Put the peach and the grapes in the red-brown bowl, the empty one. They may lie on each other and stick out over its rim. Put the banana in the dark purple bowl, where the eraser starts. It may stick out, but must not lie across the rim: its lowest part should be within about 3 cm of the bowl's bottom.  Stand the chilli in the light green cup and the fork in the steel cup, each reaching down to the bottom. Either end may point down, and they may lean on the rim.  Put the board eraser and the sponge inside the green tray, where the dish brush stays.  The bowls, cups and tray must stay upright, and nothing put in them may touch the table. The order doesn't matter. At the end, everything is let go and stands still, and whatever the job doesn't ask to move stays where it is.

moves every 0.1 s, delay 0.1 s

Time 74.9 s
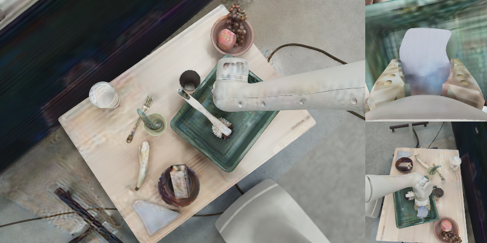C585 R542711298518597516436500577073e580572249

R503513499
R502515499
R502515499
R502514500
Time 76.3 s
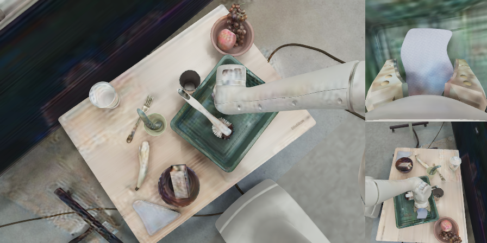C585 R543719298519597515435500576088e579576251

R498485499
R498484498500499500500
R499484498
R499486498500498499500
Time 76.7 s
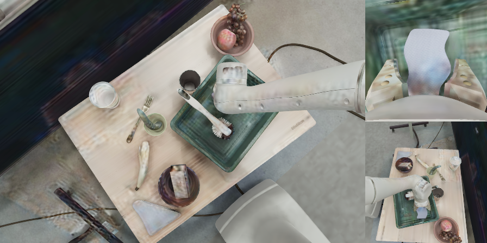C585 R542713298518597516434500575088e580573250

R499486498500497499500
R498485497500497499500
R498484497500497498500
R497484497500497498500
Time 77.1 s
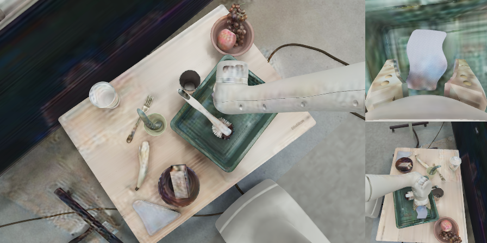C585 R542708297520597516431502573088e581570248

R497485497500496499500e507494496
R498485498500496499500e508494496
R499484499500497499500
R499488500
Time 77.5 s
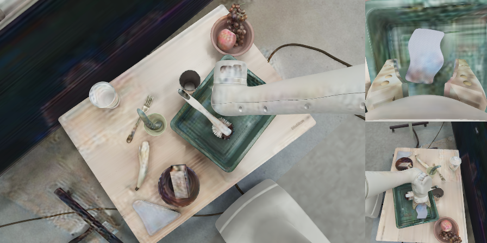C585 R541702296522596517428504569088e582567246

R497488498501498499482
R497486497500497498482
R496485496500497499490
R496485497500497499500
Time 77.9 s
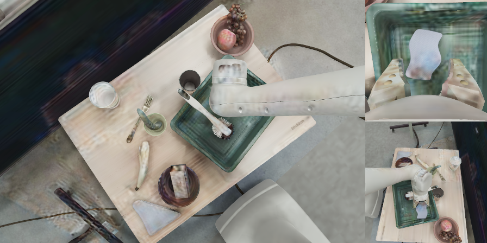C585 R540697295523596518426505567071e583565244

R496484496500497499500
R496485495500497499500
R497485495500497498500
R497486496500497498500
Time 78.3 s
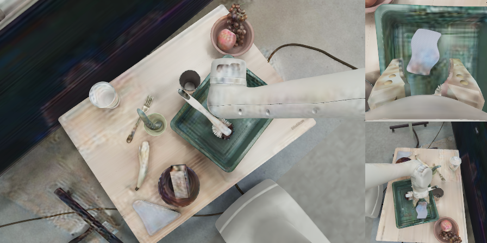C585 R540692294525595519423507564071e584562242

R496486495501497499500
R496486494501497499500
R496486494500496499500
R495486494500496499500
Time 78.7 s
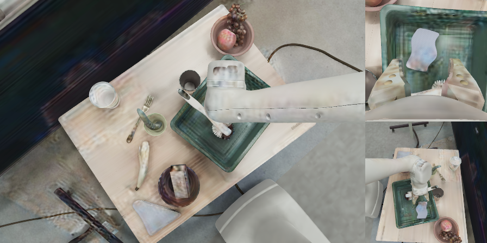C585 R538686292525595520420508560071e584559240

R496486494500497498500
R496486493500497498500
R495486494500497499500e505496496
R496487494500497499500e506497497
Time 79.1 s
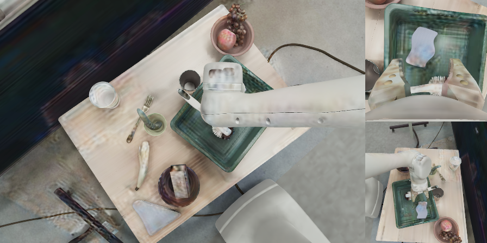C585 R537682290527594521419511557071e584557238

R496487495500497499500
R496486494500497499500
R494486493501497499500
R494487492501497499500
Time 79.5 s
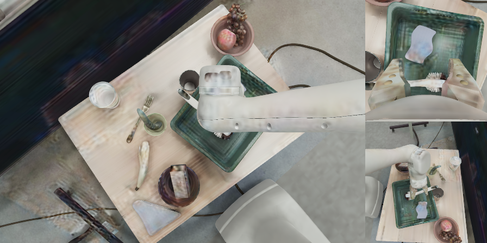C585 R535677288528593522417512554071e586556236

R495487492500497498500
R495487492500497498500
R493487492500497499500
R494488492500496499500
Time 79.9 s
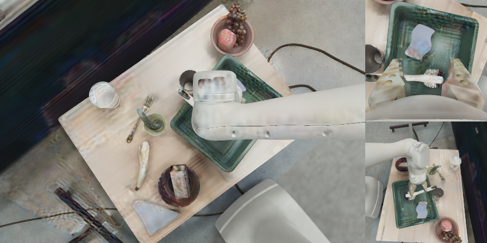C585 R533671285530593523415514550071e585554234

R497493495
R499497498
hold
hold
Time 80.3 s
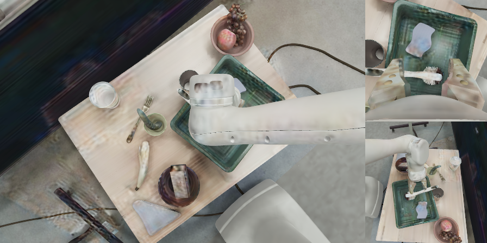C585 R532670284529592524414515548071e584553233

R495502494e496500499
R481509478501496498500e482500498
R463518456502490496500e464502496
R448524436503485495500e447503491
R444527421505482494500e435503485
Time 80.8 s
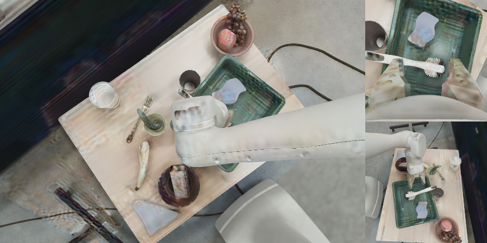C585 R523674272531591529411517543071e576553232

R447528412506479495500e429504477
R453528409507477496500e428504469
R462524413508477497500e431504463
R471520421508477498500e438504459
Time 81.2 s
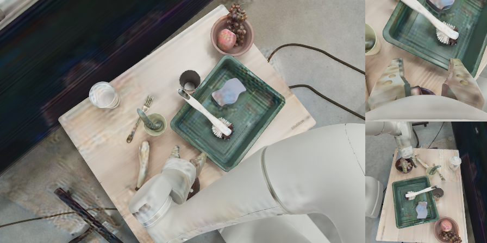C585 R503686235525585547403519517071e548554221

R480516434507479499500e450503460
R487511451505484500500e463502467
R493506470503490500500e478501478
R497503488501495500500e491501491
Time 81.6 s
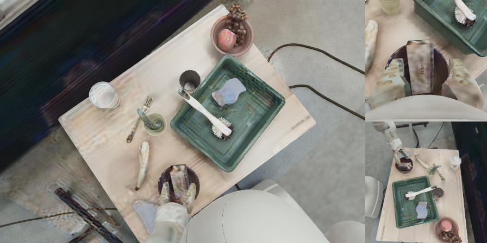C585 R497691215514581558402519498071e532555209

R499501497
hold
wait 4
R501506502
R502512504
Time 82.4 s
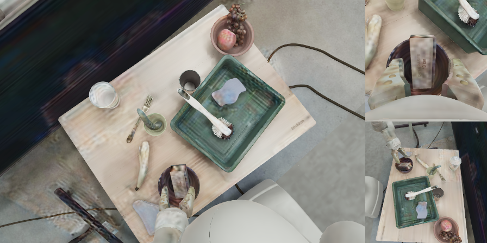C585 R496691214513581558402518496071e530556208

R503515506
R503515506
R503511504
R503511504
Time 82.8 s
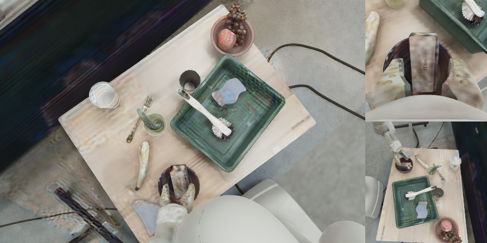C585 R497697216512581558402518496071e527559208

R502513506
R502515506
R503513506
R503513505
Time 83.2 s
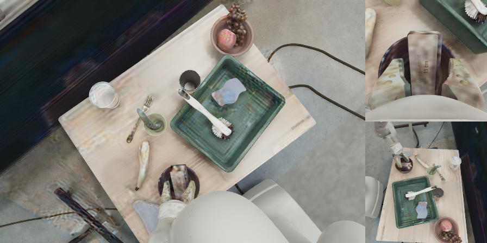C585 R497702217512581558402518495071e524562209

R502514506
R502511505
R502509504
R501509503
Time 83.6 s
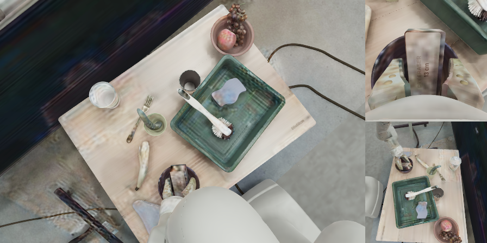C585 R498706219512581558402518495071e521564209

R501506502501501500460
R500503501501501500460
R499501501500501500460
R499500500500500500460
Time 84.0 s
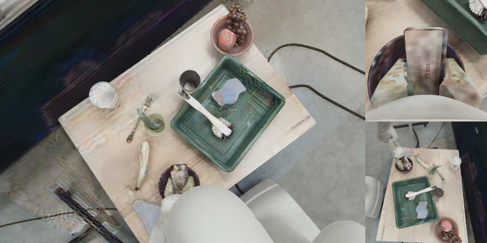C585 R498708220513580558402519496053e520566209

R499500500500500500460
R499500500500500500460
R498496500
R497491500
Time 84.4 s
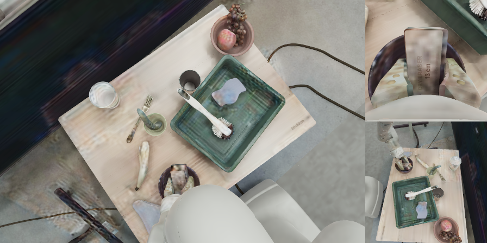C585 R498707220513580558402519496053e521565209

R496486501
R495484501500502501490
R496484502
R497489502
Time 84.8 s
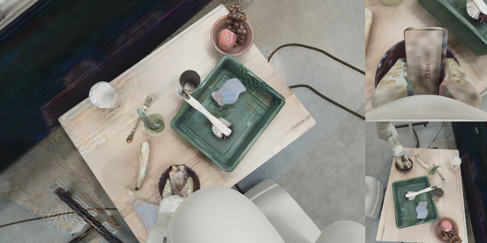C585 R497703220513580558402519496053e523562209

R500489503499504501490
R503487504498506501490
R503485507499507501490
R503486506499507501490
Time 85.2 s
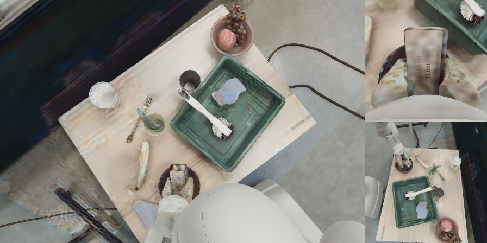C585 R498698221516581556402519501053e528559211

R503486506498506502490
R503486506498506502490
R506488506498506502490
R508490506499507501490
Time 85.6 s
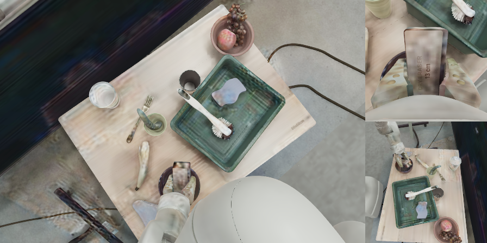C585 R500693223519583552402517510053e535556213

R510491507499507501490
R510491508498507501490
R510490508498507502490
R506493506499505502490
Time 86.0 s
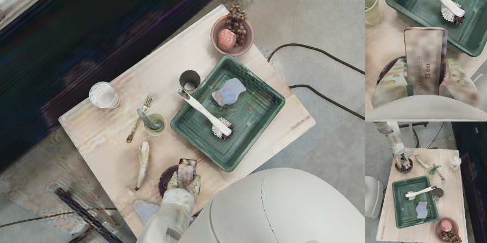C585 R505690225523585548403516518053e540554215

R502496503
hold
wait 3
R504499505499504501490
R509498509499507502490
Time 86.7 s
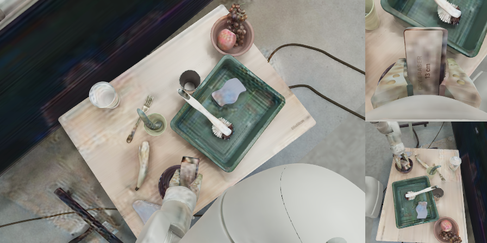C585 R505689226523585547403515520053e543552216

R510497511499508503490
R510497511499507503490
R510497511500507502490
R510497510500507502490
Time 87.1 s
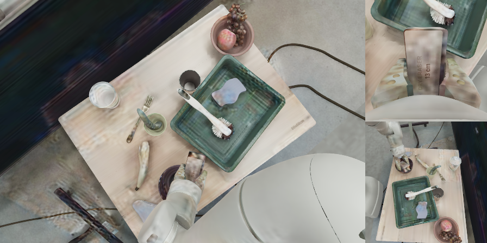C585 R510688231525587543406512531053e549551218

R510497510499507503490
R512497511499508503490
R512497512499508503490
R510498511499507503490
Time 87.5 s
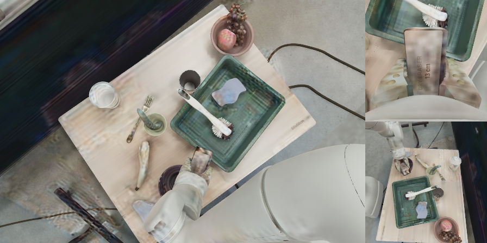C585 R513687234526588539408509539053e553550220

R510498511499507503490
R511498511499508502490
R512498511500508502490
R510498511500508503490
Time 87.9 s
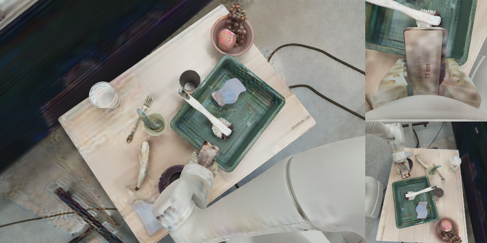C585 R518686238526590535413506549053e559548221

R509498510499507503490
R511499510499507503490
R511499511499507503490
R512499511499508503490
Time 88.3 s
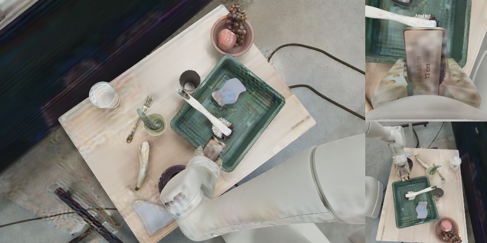C585 R521686241526591532418504556053e564548222

R511499512499508503490
R510499510499507502490
R510499510500507502490
R509499511500508503490
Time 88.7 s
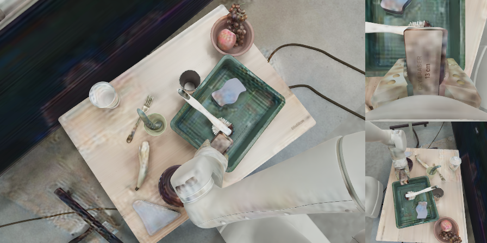C585 R526685246526593528424501565053e569547224

R510499511499508503490
R510499511499508503490
R508499510499507503490
R509500511499507503490
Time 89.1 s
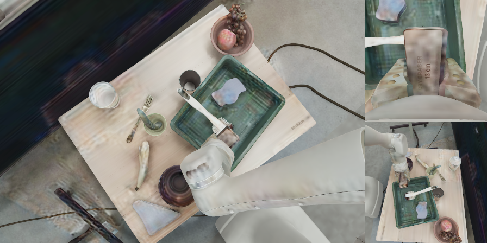C585 R530685250525594524432500573053e574546224

R509501511499508503490
R510501511499508503490
R510501511499508503490
R510501510499507503490
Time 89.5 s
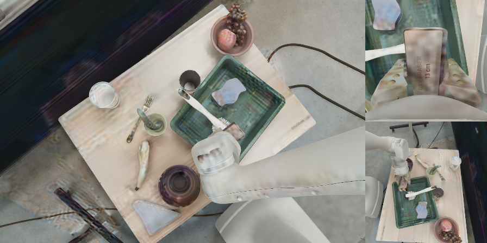C585 R533686253524595520438498579053e578546225

R509502510499507503490
R509503511500508503490
R510503511500508503490
R510503511499508503490
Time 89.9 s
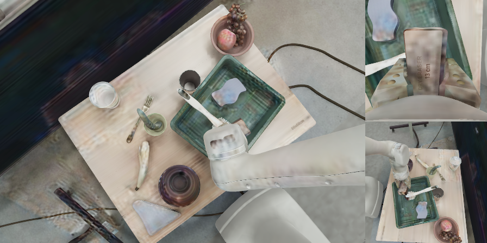C585 R538687258521596517448496585053e582546226

R510503510499507502490
R509504510499507502490
R509505510499508503490
R510506511499508503490
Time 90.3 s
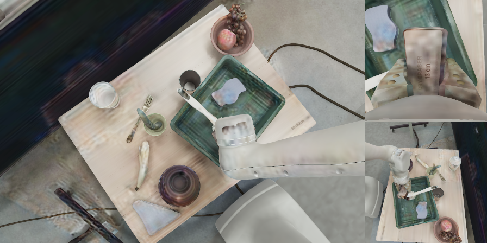C585 R541688261519597514456496589053e585547227

R511506510499508503490
R509505509499507503490
R509506509499507502490
R508508509499508502490
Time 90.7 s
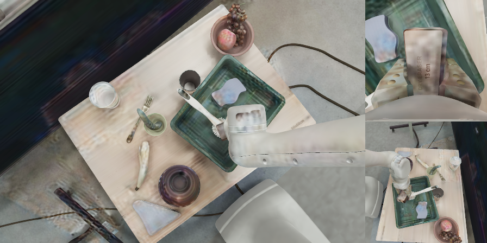C585 R545690265516598510466496594053e588548229

R508509509499508503490
R509509510499508503490
R509508509499507502490
R508509508499507502490
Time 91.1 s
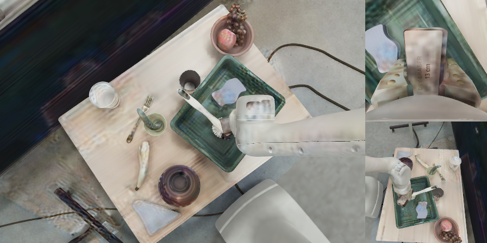C585 R549693269514599508476496597053e589549231

R507511507499508503490
R507512508499508503490
R507512508499508503490
R507511507499507502490
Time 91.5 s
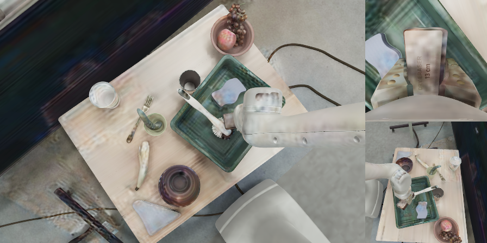C585 R551697271511599505486496599053e590551233

R506512506499507502490
R504513505499508503490
R505514505499508503490
R506514505499507503490
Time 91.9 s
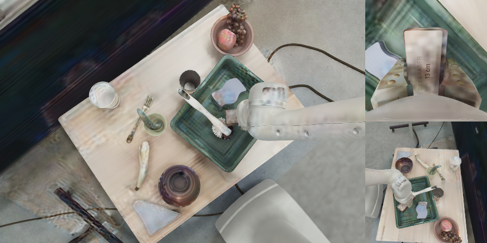C585 R553702273507600503496497600053e591554235

R505513504499507502490
R504513504499507502490
R502515503499507503490
R503516503499508503490
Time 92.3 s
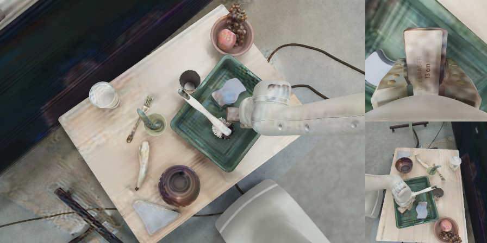C585 R554708275503600501507499600053e591557239

R503515503499508502490
R503512503499506502490
R502513502
R502515502
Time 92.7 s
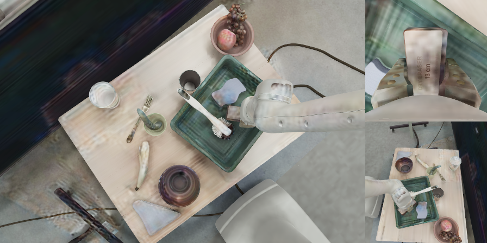C585 R555712275500600500515500599053e590560241

R500515501
R500513501
R499513500
R499508500500500499518
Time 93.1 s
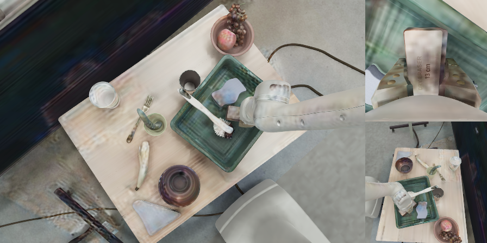C585 R556718276500600500516500599053e588563243

R499504500500500499518
R499501500500500500515
hold
hold
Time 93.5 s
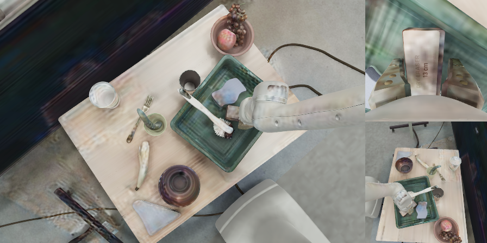C585 R556719276500600500516500599069e587564244

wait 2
R501496501
R502491502
R503486504500499500500
R502485504
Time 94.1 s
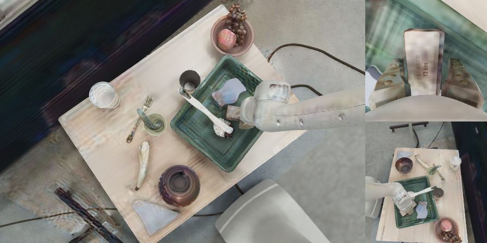C585 R557716276500600499514501599069e589563243

R502484504501499500500
R502488503
R502488502500497499500
R503487500500496499500
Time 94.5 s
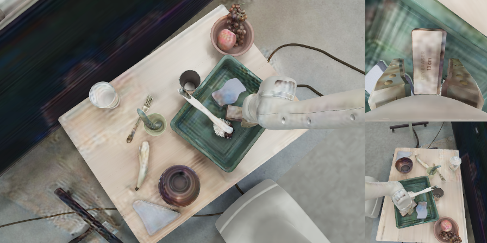C585 R558711277501600500511500599069e592560241

R501484502501496500500
R502484502501495499500
R503484501500495499500
R502484501500495500500
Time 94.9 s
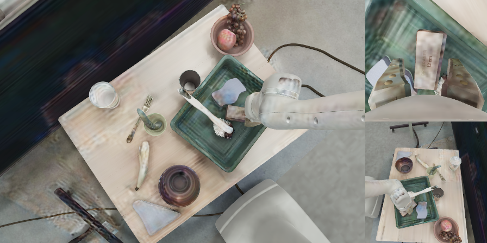C585 R558705277502600500504500600069e595557238

R502486502501496500500
R501487500501496499500
R500486497500496499500
R500485496500496499500
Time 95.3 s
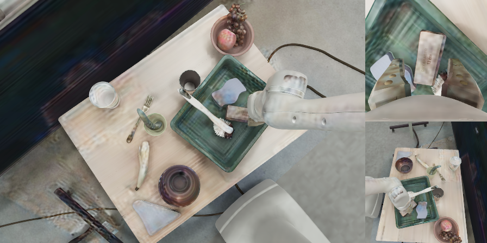C585 R559701277502600501499499600069e598554236

R500484496501495500500
R500485496501495500500
R501485496500496499500
R501485496500496499500
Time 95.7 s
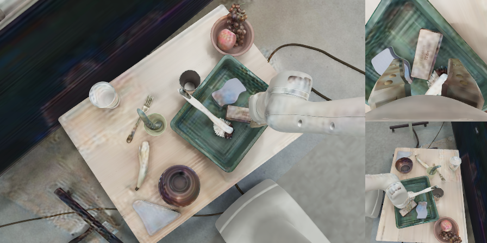C585 R559694276503600502491499600069e601551232

R500488497501497499500
R499489495501496499500
R498489492500495499500
R496488491500495500500
